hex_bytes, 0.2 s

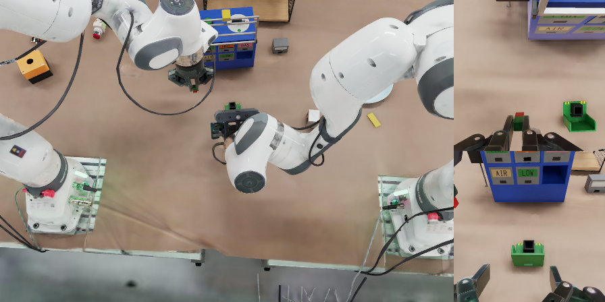R 18 1009 464, -8 65 76, 100 1 9, 73. L -97 944 539, 0 100 1, 99 0 10, 11. Camera 1061, 0 94 34, 100 0 0

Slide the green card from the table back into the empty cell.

7FC8007FD8008008001CD8058027FF800800800FFF
